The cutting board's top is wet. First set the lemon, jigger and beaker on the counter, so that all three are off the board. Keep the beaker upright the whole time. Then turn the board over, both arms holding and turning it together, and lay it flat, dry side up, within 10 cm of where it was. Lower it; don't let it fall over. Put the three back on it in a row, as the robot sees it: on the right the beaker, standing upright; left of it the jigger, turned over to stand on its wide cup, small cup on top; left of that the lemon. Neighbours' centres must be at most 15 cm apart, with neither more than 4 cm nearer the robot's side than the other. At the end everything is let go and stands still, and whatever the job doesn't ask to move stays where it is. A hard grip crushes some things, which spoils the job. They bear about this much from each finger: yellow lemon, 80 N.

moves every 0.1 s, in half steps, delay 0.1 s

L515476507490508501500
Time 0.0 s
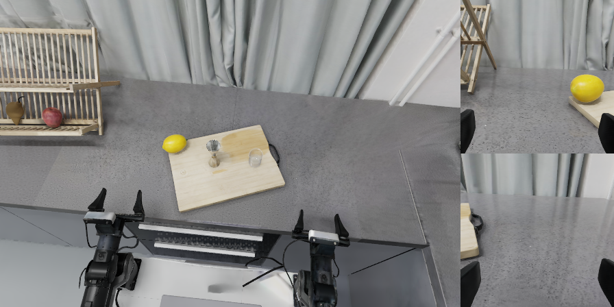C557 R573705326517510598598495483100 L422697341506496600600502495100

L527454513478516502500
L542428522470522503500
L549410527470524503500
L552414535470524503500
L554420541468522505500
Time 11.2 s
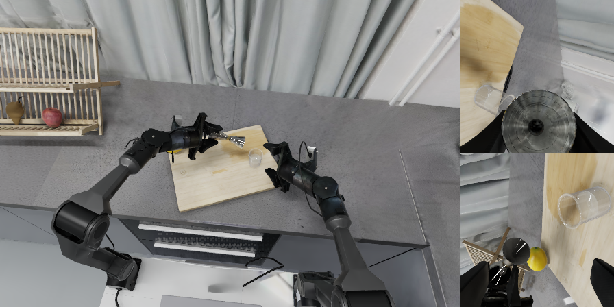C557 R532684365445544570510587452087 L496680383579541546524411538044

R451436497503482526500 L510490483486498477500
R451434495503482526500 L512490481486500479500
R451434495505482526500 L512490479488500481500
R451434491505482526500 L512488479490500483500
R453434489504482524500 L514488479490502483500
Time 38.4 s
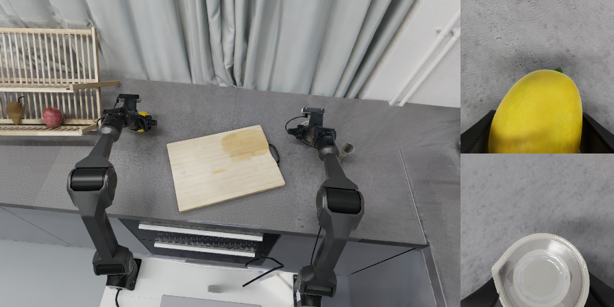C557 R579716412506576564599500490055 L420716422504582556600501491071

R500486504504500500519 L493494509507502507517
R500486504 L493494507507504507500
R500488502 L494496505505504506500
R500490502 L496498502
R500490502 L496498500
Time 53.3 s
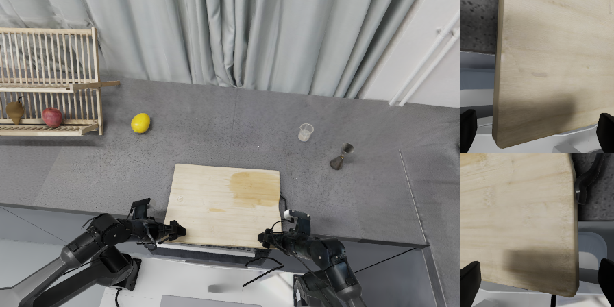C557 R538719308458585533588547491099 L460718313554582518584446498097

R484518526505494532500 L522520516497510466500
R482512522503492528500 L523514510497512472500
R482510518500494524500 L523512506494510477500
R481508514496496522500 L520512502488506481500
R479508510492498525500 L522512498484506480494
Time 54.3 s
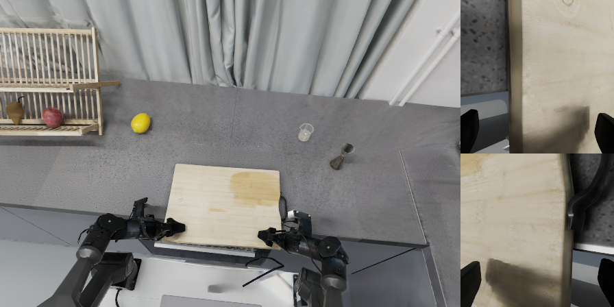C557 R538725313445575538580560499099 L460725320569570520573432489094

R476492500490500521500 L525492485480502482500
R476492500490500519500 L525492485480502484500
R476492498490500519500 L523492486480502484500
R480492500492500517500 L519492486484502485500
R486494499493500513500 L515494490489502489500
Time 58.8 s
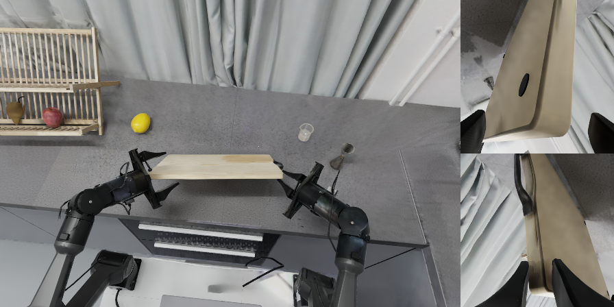C557 R541673343444539573444547432020 L463669347569539561459451577082

R507412554510510541506 L486436566499486472500
R508416556510506537505 L488440565499488474506
R507424554507504533500 L488442565500488476500
R505442552503502528505 L489432567501486474500
R505452550500500524505 L491432569501486474500
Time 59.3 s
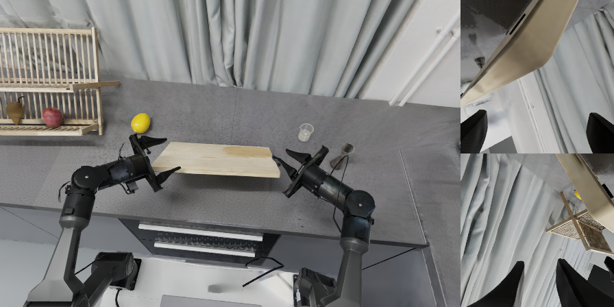C557 R541662354438525574432530433029 L463664358574535558452466581079

R501454548500498522507 L494444563498490476506
R496450545502498522505 L498450559496492478500
R494456543500496520506 L499454554494494480500
R494464543498496518500 L501462550492494483506
R496478545494496517500 L499474552488494483500
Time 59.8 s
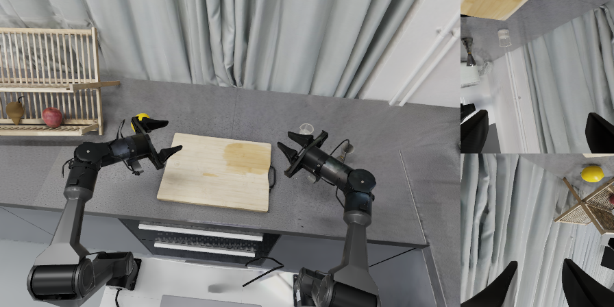C557 R541660366433521572430515430039 L465662369578533553450482585077

R498484542493496515500 L499482550488494485500
R497486534495496513500 L498482542491494487500
R496482524497498510500 L497478534495492488506
R496478517501498508500 L497472526499492490500
R495474511503498506500 L496470520501492492500
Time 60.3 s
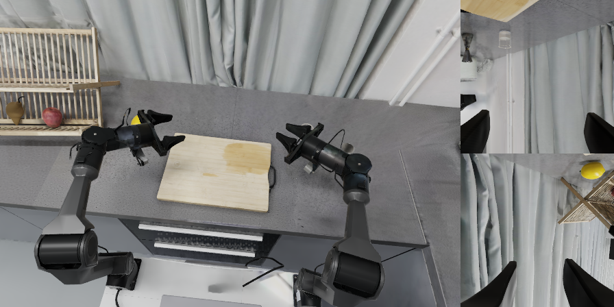C557 R542665375431523568430501429039 L466667378580536548449497586075

R497470506505498506500 L496468517503492492506
R496468504505498506500 L497466514503492492500
R494466503506498503500 L497464512505494491500
R494466501506498503500 L497462512505494491506
R494466501506498503500 L497462510505494493500
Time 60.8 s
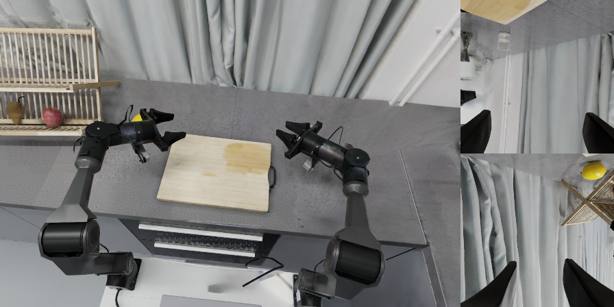C557 R543668379430524567430495429039 L466669382581538546449503586072

R493464495508498503500 L495460507507492493500
R491460491510498503500 L494458503510492495506
R491456487510498501500 L494456501512492495500
R490456485512498501500 L494454499512492495500
R490456485512498501500 L494454499512492495506
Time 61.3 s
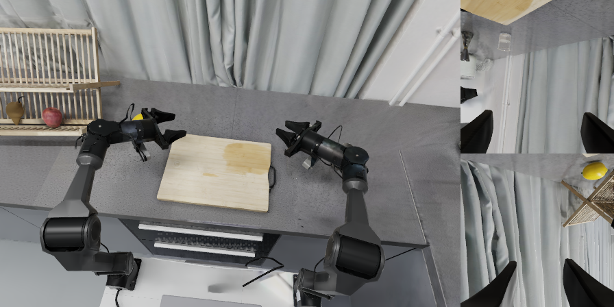C557 R543669380430524567430493429039 L466670383581538545449505586070

R490456485512498501500 L494454499512492495500
R490460485512498499500 L496458498512492497500
R493470489508498499500 L496468498510494497506
R497484494 L498480500506496499500
R500494498 L498492502
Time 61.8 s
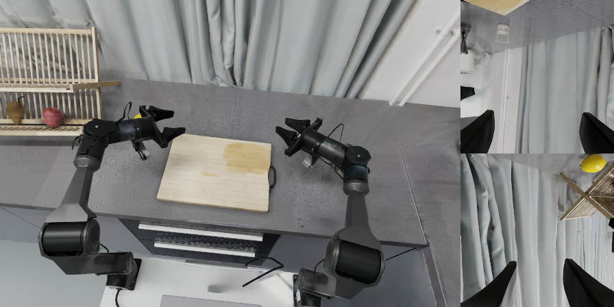C557 R542664379429521567431497428039 L466665382581534548448503585067

L498498502502498500506
hold
hold
L500504500500500502506
hold
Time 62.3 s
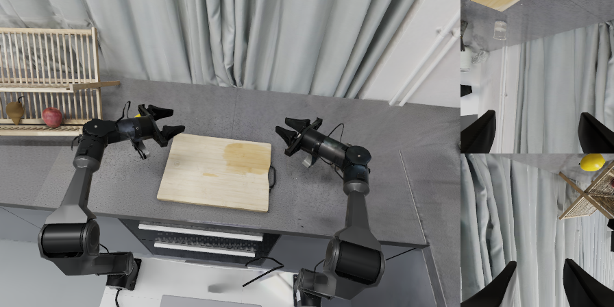C557 R542663378429521567431496428039 L466664383580534549447502585065

hold
L500504500500500500506
hold
hold
L500500498500500500506
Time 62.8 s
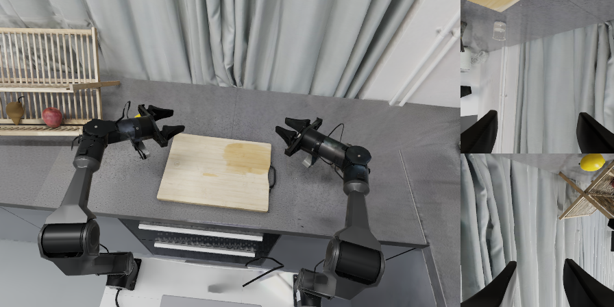C557 R542663378429521567431496428039 L466664383580534549447502585063

L500500500
hold
L500500500500500500506
hold
hold
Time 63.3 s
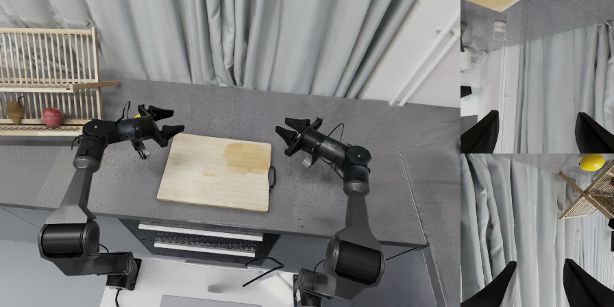C557 R542663378429521567431496428039 L466664383580534549447502585060

L500500500500500500506
hold
hold
L500500500500500500506
hold
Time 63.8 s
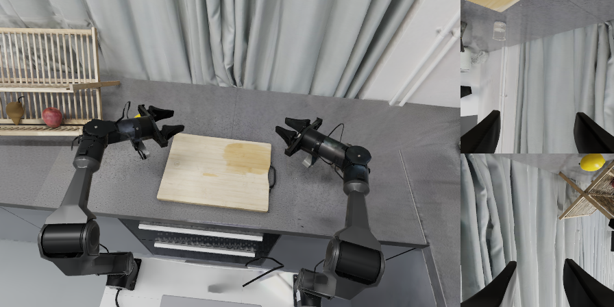C557 R542663378429521567431496428039 L466664383580534549447502585057

hold
L500500500500500500506
R503506508506498483506 L495504509507504513514
R506512516511494467506 L492510519517510528500
R506520523514490454507 L488516525524514540500
R505532526513488450505 L491528529526516544494
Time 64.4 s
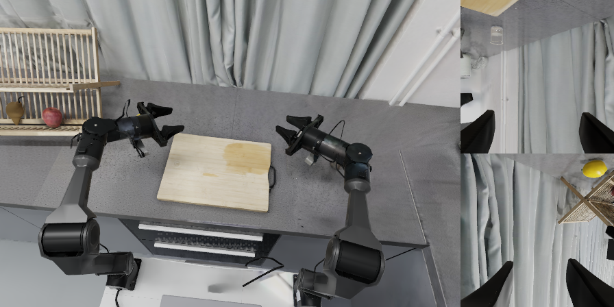C557 R543663380430527566433509426047 L464664385578538550449490586068

R503538526513488448507 L493534529524518544500
R503538526513488448505 L495536529525518546500
R503538528515486448506 L493534529527518546504
R505536530515486448500 L491534529527518546500
R507536531517486448506 L487532531527518548505
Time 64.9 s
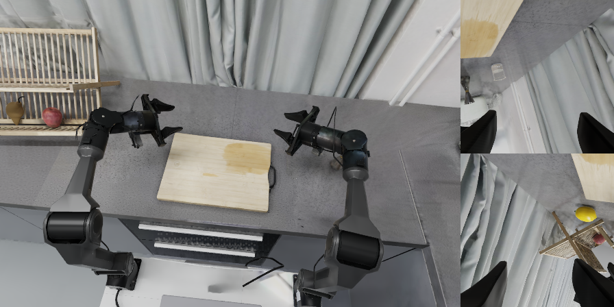C557 R543669384434544561450535421057 L463670389572551548468463587065

R509534531517488448500 L485530534529518547500
R509534533519488446506 L485528536529518547506
R511530533519488446500 L484528538529516545505
R514528535521486446506 L484526540529516545506
R516528535521486446500 L482524540531516545505
